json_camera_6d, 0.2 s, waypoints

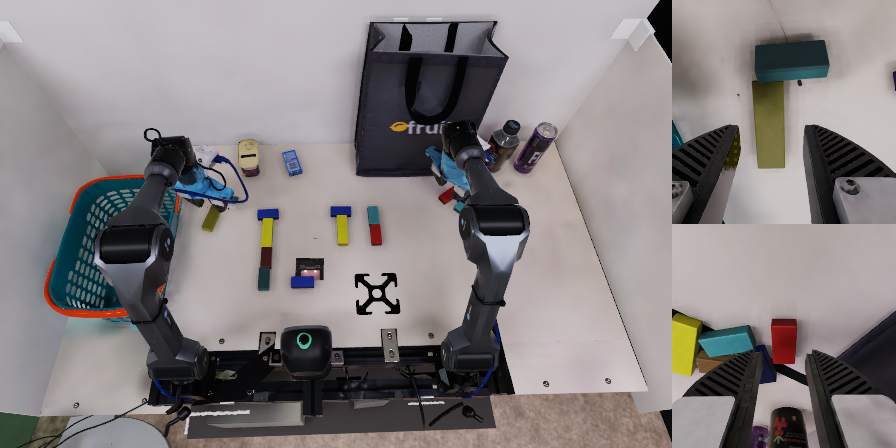R 300 -95 1063, 18 36 92, -61 -69 39, 37. L -320 -49 1021, 2 39 92, 97 23 -12, 43. Camera 931, 2 -49 -87
{"right": {"position": [0.300, -0.095, 1.063], "rotation": [-0.775, 0.625, -0.095, -0.607, -0.693, 0.389], "gripper": 0.037}, "left": {"position": [-0.320, -0.049, 1.021], "rotation": [0.259, -0.893, 0.368, 0.966, 0.231, -0.119], "gripper": 0.043}}

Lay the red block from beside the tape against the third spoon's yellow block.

{"right": {"position": [0.300, -0.095, 1.063], "rotation": [-0.777, 0.622, -0.091, -0.603, -0.696, 0.390], "gripper": 0.039}, "left": {"position": [-0.324, -0.049, 1.023], "rotation": [0.242, -0.898, 0.368, 0.970, 0.217, -0.109], "gripper": 0.044}}
